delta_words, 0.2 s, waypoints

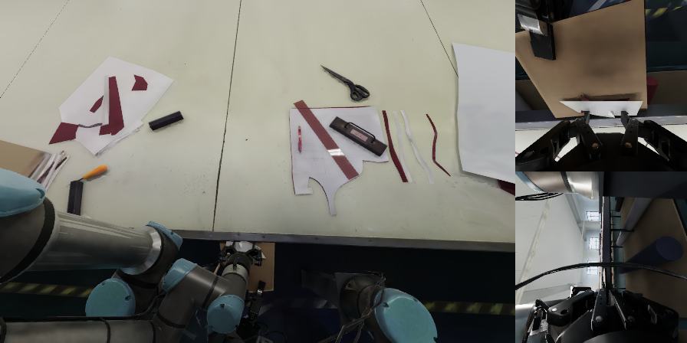R 2 802 -90, 34 0 94, 1 100 0, 5. L -62 789 41, 5 86 51, -99 0 10, 68. Camera 794, -1 92 39, 100 1 0

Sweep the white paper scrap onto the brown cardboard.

R close 5 L left 1 up 20 away 3 tipaway 0 close 1
